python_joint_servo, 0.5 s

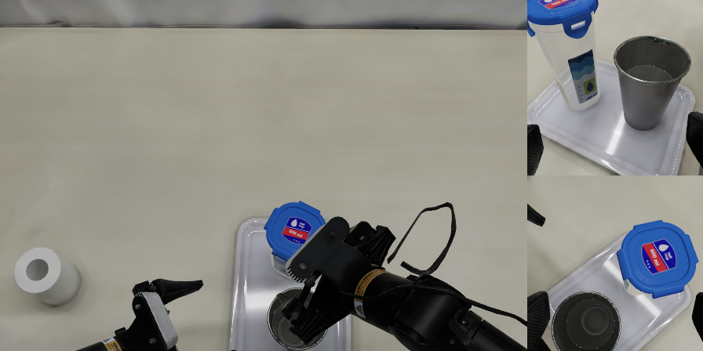R joints 52 63 -52 -5 48 5, 187 -76 253, 38 44 -82, 76 -65 1, 98. L joints -61 63 -5 0 -28 0, 133 60 154, 44 -77 -46, -87 -49 0, 99. Camera 16 -19 994, 37 1 -93, 3 -100 0
right.servo_j([0.899, 1.103, -0.903, -0.088, 0.837, 0.083])
right.gripper.move(0.098)
left.servo_j([-1.062, 1.104, -0.083, 0.005, -0.487, 0.002])
left.gripper.move(0.099)

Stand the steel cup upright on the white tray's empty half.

right.gripper.move(0.099)
left.servo_j([-1.063, 1.098, -0.077, -0.009, -0.480, 0.016])
